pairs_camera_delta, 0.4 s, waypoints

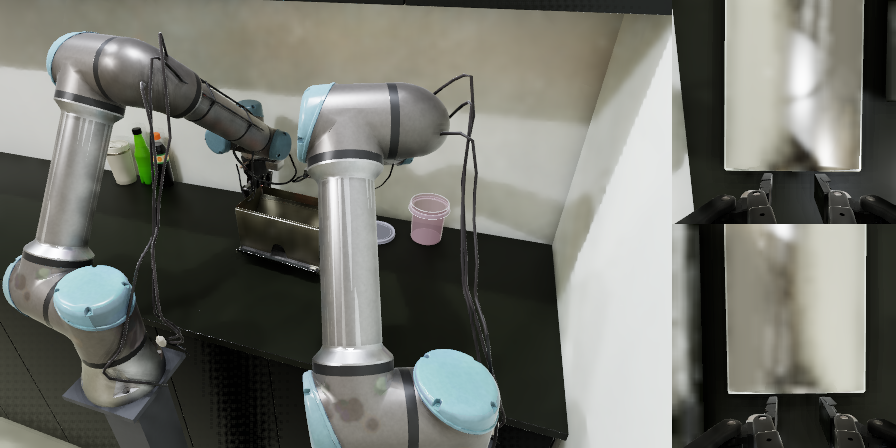R 1 -4 1312, 2 84 54, 42 -49 76, 39. L -238 -61 1403, 0 84 55, -41 50 -76, 40. Camera 744, -1 -84 -54

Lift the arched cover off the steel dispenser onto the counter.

R: position x=-2 y=+5 z=+4 rotation rx=+0.2 ry=-0.3 rz=+0.3 grip=+1 | L: position x=+2 y=+6 z=+3 rotation rx=-0.2 ry=+0.3 rz=-0.2 grip=-1
